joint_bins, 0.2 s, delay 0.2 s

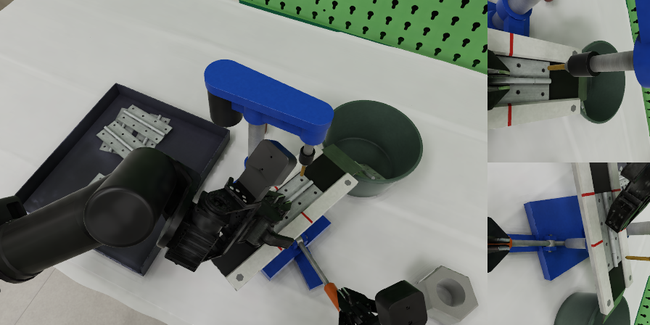R joints 11 -45 11 -123 -24 42 27, 410 -181 120, 50 59 -64, 76 -64 0, 0. L joints -28 18 -42 -107 73 59 56, 492 -25 169, 67 -27 -69, -37 -93 1, 9. Camera 216 -96 772, 46 23 -86, 45 -89 0

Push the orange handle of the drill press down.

130 129 131 136 132 119 129 0 125 129 128 125 138 128 135 43
